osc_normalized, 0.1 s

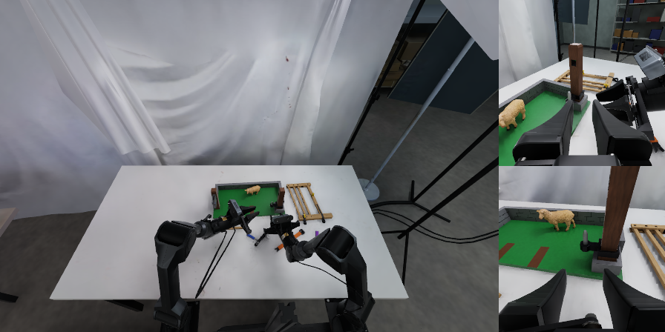R 373 -83 68, 89 20 -40, 21 -98 -1, 43. L 368 22 138, 45 -88 -17, -89 -45 0, 23. Camera -99 50 967, 66 -1 -75, -2 -100 -1

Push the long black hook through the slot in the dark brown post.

[-0.064, 0.040, -0.008, -0.013, 0.059, 0.093, 0.25, 0.000, 0.000, 0.000, 0.000, 0.000, 0.000, 0.55]
